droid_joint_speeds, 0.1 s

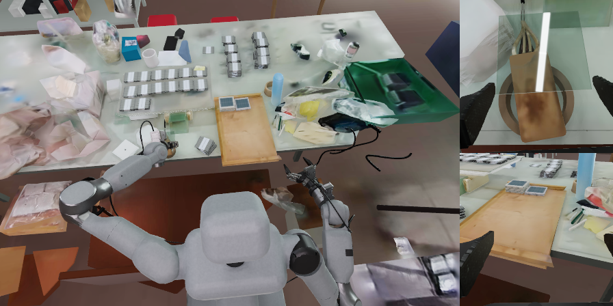R joints -100 62 72 134 41 -31 -26, 421 -317 183, 92 29 -25, 30 -95 1, 100. L joints -45 -35 95 -98 -128 17 -39, 640 302 67, 61 4 -79, 5 -100 0, 87. Camera -122 16 1236, 50 -3 -86, -8 -100 -1

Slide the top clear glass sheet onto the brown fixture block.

[0.00, 0.00, 0.00, 0.00, 0.00, 0.00, 0.00, 0.00, 0.02, 0.08, 0.01, -0.23, -0.06, -0.26, -0.25, 0.24]
